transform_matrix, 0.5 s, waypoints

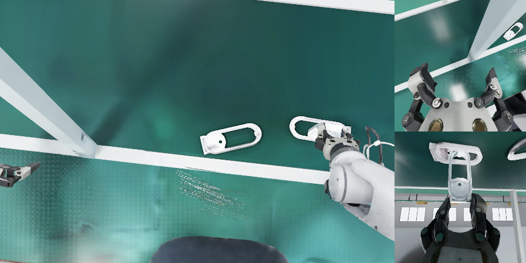R 493 -279 163, 62 3 -78, -8 100 -2, 47. L 346 455 251, 74 -29 -61, -36 -93 1, 121. Camera 182 20 1312, 23 3 -97, 12 -99 0
right matrix: -0.779 -0.078 0.622 0.493 -0.075 0.997 0.032 -0.279 -0.622 -0.022 -0.783 0.163; gripper: 0.047
left matrix: 0.570 -0.363 0.737 0.346 -0.212 -0.932 -0.295 0.455 0.794 0.012 -0.608 0.251; gripper: 0.121

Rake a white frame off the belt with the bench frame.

right matrix: -0.780 -0.066 0.622 0.452 -0.057 0.998 0.034 -0.285 -0.623 -0.009 -0.782 0.192; gripper: 0.005
